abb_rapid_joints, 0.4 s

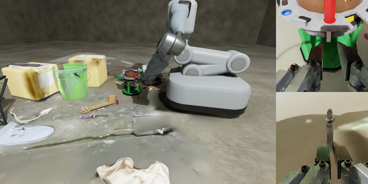R joints -38 57 -49 37 62 35 -14, 527 -247 19, 78 44 -44, 49 -87 0, 7. L joints 56 -32 38 -99 -30 -15 -1, 325 58 176, 51 -74 -43, -83 -56 -3, 20. Camera 43 1275 603, 20 -89 -40, -98 -22 0
T_ROB_R: MoveAbsJ [-37.9,57.3,-48.6,37.1,62.2,34.9,-14.1], vmax, fine, tool0;
T_ROB_R: g_MoveTo 7.2;
T_ROB_L: MoveAbsJ [56.4,-32.2,38.2,-98.7,-30.0,-15.1,-1.1], vmax, fine, tool0;
T_ROB_L: g_MoveTo 20.4;

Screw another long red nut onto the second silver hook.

T_ROB_R: MoveAbsJ [-37.5,51.1,-49.0,48.1,60.7,31.7,-9.4], vmax, fine, tool0;
T_ROB_R: g_MoveTo 0.0;
T_ROB_L: g_MoveTo 21.8;
